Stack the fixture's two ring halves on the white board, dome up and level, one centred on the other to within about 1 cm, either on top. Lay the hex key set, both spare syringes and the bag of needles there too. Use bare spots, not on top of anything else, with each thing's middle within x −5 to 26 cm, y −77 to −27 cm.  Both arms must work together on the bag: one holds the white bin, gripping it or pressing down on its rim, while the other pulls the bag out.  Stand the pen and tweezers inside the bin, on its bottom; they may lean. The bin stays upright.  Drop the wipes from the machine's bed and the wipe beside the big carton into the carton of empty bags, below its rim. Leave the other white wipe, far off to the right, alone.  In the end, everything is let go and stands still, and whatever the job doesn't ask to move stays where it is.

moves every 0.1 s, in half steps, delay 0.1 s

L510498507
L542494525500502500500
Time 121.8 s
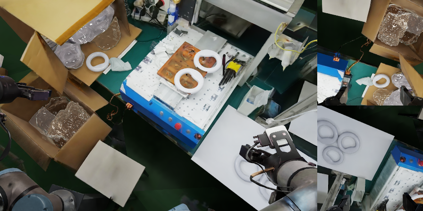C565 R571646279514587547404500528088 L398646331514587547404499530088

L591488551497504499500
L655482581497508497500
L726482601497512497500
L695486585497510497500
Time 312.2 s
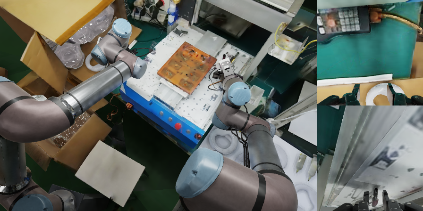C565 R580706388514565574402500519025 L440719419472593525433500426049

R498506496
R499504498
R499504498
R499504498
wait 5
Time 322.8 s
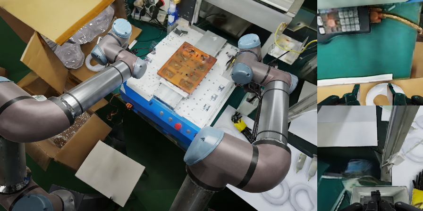C565 R621716361545585472448500415002 L440719419472593525433500426049

hold
hold
hold
R500502500500500500518
R500500500500500500518
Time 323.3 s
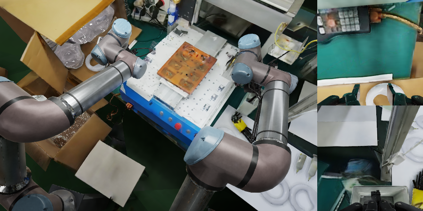C565 R621716361545585472448500415002 L440719419472593525433500426049

R499498498500500500518
R499496498500500500518
R481452493500500500508
R465410485
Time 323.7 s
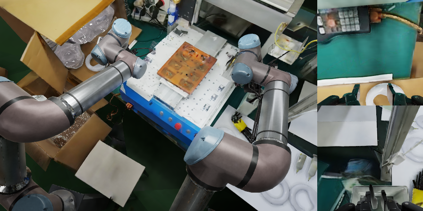C565 R621716361545585472448500415020 L440719419472593525433500426049

R453394493513510499500
R444392502526520499500
R441410511538530500500
R439424521546538499500
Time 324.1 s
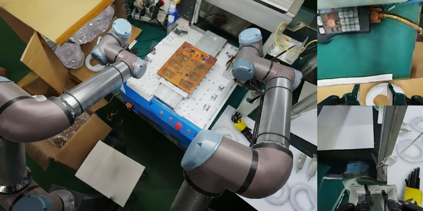C565 R616706361544586474445503417020 L440719419472593525433500426049

R436436525548542500505
R436440529553544500505
R437442531553544500505
R435442532554544502505
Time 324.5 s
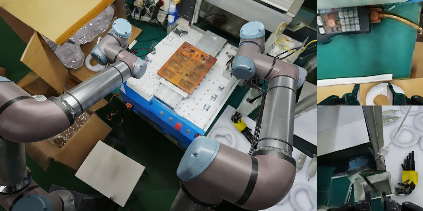C565 R609698363540590484432518429022 L440719419472593525433500426049

R435444532554544502500
R435444532554544502500
R452456524542534501500
R466468518529522500500
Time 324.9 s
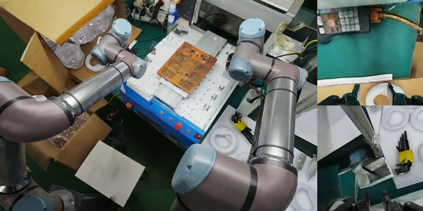C565 R602691367538592497420531449025 L440719419472593525433500426049

R480480509517512499500
R489488505508506499500
R494494501
R496496500
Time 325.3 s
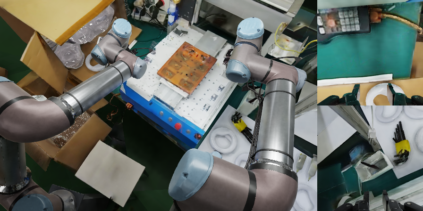C565 R599689369538592503417536458025 L440719419472593525433500426049

R497496499
R497496499
R497496499
R497496499
hold
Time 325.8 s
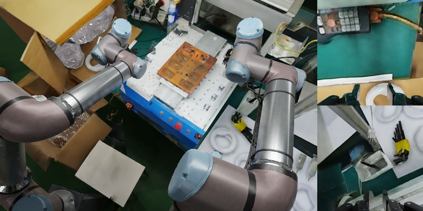C565 R599688369539592503417536458025 L440719419472593525433500426049

hold
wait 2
R500504504503502501500
R498512514510508502500
R494524529524518504500
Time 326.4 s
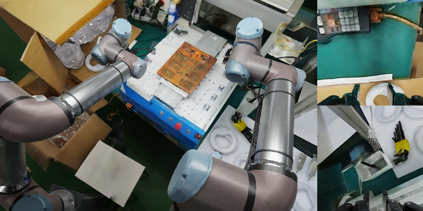C565 R599688369539592503417537459025 L440719419472593525433500426049

R490536546537530509500
R484546562551542512500
R479552575565550517500
R475556584574558523500
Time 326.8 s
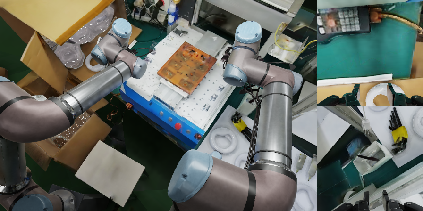C565 R597691374537592512412539473025 L440719419472593525433500426049

R469556587581562529500
R464552585585564536500
R459544578586562540500
R453534570583558543500
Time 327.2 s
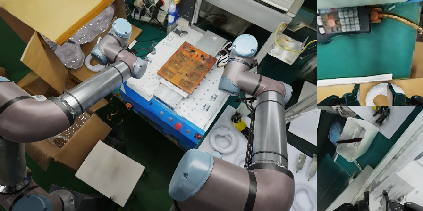C565 R593697384533588534406532509025 L440719419472593525433500426049

R452524559580552545500
R452516548571544545500
R455510536563538542500
R461506525551528536500
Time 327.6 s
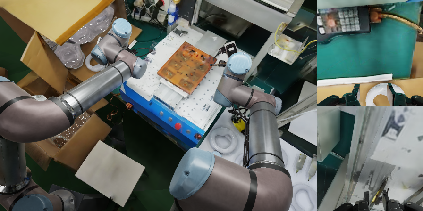C565 R588700392529578555408508537025 L440719419472593525433500426049

R470506516537520527500
R482506508524512518500
R491506504512508512500
R496506502505504506500
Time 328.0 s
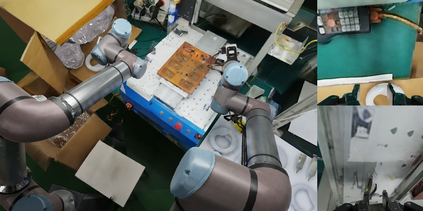C565 R584700394525571566412489546025 L440719419472593525433500426049

R498506501
R500506500
R503506501
R503506501
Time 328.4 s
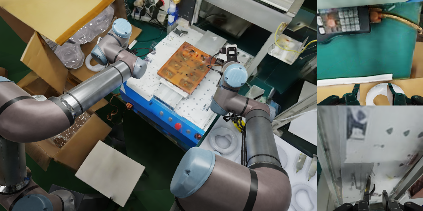C565 R583700395525570567413487547025 L440719419472593525433500426049

R503506501
R503506501
R503504501
hold
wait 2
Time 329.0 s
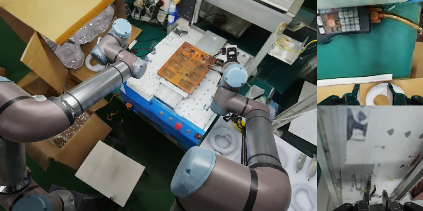C565 R583701395525570567413486547025 L440719419472593525433500426049

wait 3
R502514499501500497500
R505542496501500493500
R506556495500498491500
R506552493501498493500
R502538495
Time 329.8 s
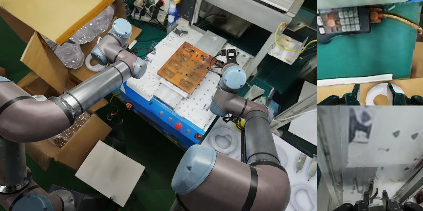C565 R584704395526570567412488547025 L440719419472593525433500426049

R501522497
R501512497
R501508497
R501506497
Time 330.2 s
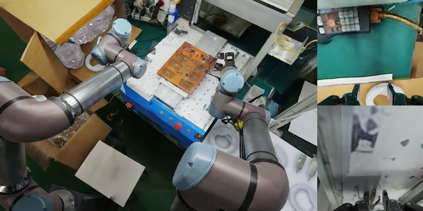C565 R584707394527569567412489546025 L440719419472593525433500426049

R499504498
R499504498
hold
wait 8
R500498500500500500476
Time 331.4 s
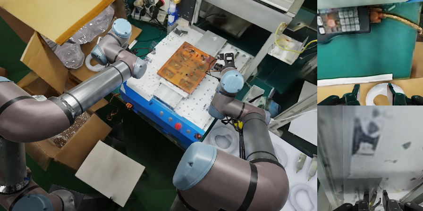C565 R584708394527569567412489546025 L440719419472593525433500426049

R500498500500500500476
R500498500500500500476
hold
R500500500500500500487
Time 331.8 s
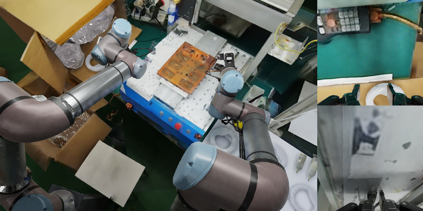C565 R584708394527569567412489546010 L440719419472593525433500426049

R500498500500500500495
R500498500500500500495
R500498500500500500495
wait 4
R491472480
R484444459
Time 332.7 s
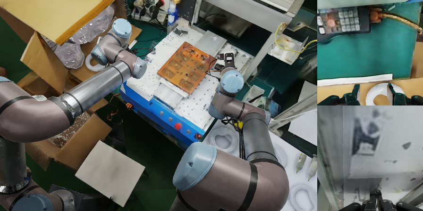C565 R584708394527569567412489546006 L440719419472593525433500426049

R490430443490492493495
R498424433482482489495
R514428430472472482495
R525432429469466479495
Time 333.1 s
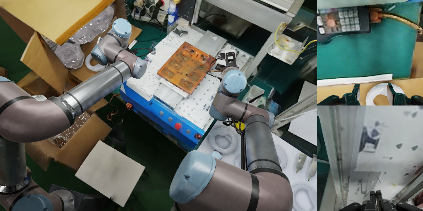C565 R583700388526571566410493544006 L440719419472593525433500426049

R531434429465462476495
R536436429463460477495
R538434430462458475495
R541434431462458475495
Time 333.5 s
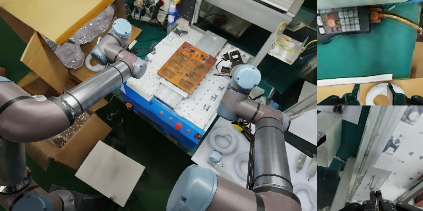C565 R587693380523578559405506529006 L440719419472593525433500426049

R541434431462458475495
R543434430462458475495
R543434430462458475495
R543434430462458475495
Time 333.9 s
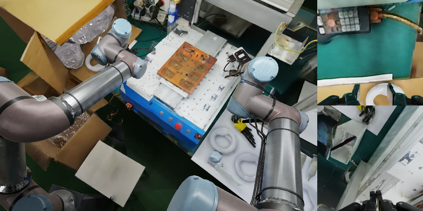C565 R591685371522584549402520510006 L440719419472593525433500426049

R532448446471468480495
R523464463479478488495
R514478478488488492495
R508488490494494496495
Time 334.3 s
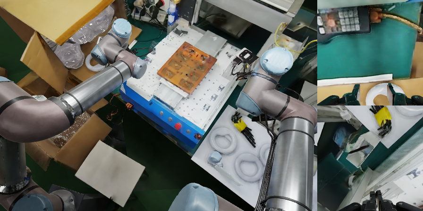C565 R595679364523588541404528493005 L440719419472593525433500426049

R505492496
R504494498
R503496501
R503496501
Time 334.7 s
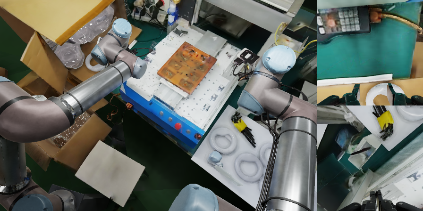C565 R596679363523589540405528491005 L440719419472593525433500426049

R503496501
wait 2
R504502498497498497495
R510510489487492491495
R522522475471484480495
R533534461453472469495
R543542445433460458495
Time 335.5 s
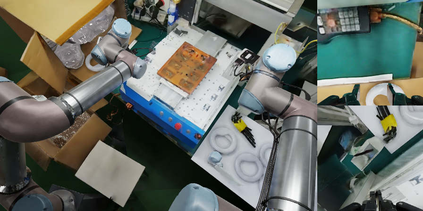C565 R598679362525590536406532487005 L440719419472593525433500426049

R553538432417450452495
R557528423404440449495
R559514423398436450495
R555498427395434453495
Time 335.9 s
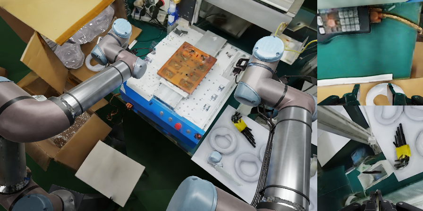C565 R604683354538591513419540458005 L440719419472593525433500426049

R548486436400438460495
R540480449413446467495
R528480465433460478495
R519486478454474486495
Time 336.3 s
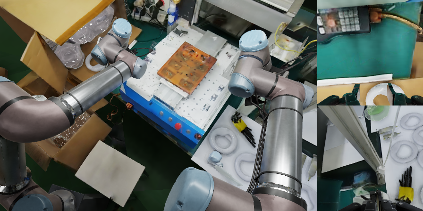C565 R610682346554584489440529425005 L440719419472593525433500426049

R508494490473484493495
R505498496485492496495
R500502500493496499495
hold
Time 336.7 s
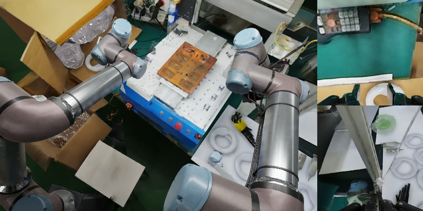C565 R612680344559579482448519417005 L440719419472593525433500426049

R498504501
R498506501
R498506501
R498506501
R502524510497500503495
R513572529488500512495
R526634552478498525495
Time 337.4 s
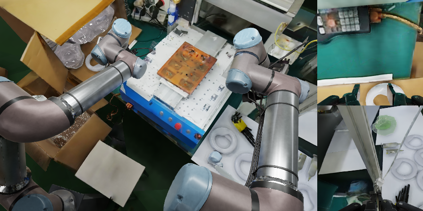C565 R612681344559579481448518416005 L440719419472593525433500426049

R534690566468498536495
R537718567466500542495
R529696553469500538495
R520644535479500527495
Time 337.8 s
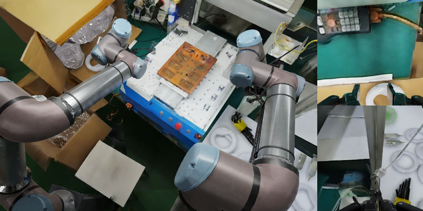C565 R616699351549583472448503415005 L440719419472593525433500426049

R511592519486500517495
R506552508493500510495
R502526504
R501514502
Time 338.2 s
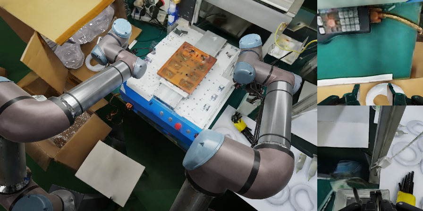C565 R618713354541585467448492415005 L440719419472593525433500426049

R501508502
R500506500
R500504500
R500504500
R500504500
R500504500
R500504500
R500504500
hold
